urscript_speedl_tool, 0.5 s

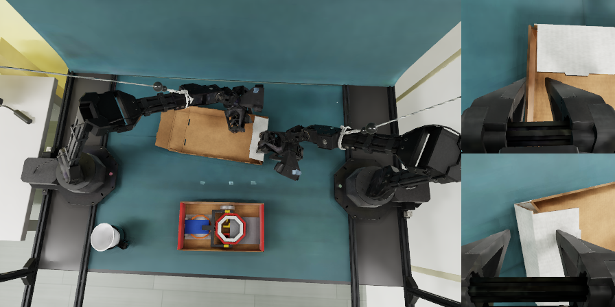R 123 971 242, -49 87 -7, -85 -46 25, 50. L 71 984 374, 54 84 -6, -10 -1 -100, 18. Camera 1026, 0 97 24, 100 0 0

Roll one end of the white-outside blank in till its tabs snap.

speedl(in_tool([-0.009, 0.012, 0.014, -0.20, 0.07, -0.26]), a=5) # right
rq_move(128) # right
speedl(in_tool([0.001, 0.000, -0.001, 0.00, 0.00, 0.00]), a=5) # left
rq_move(183) # left
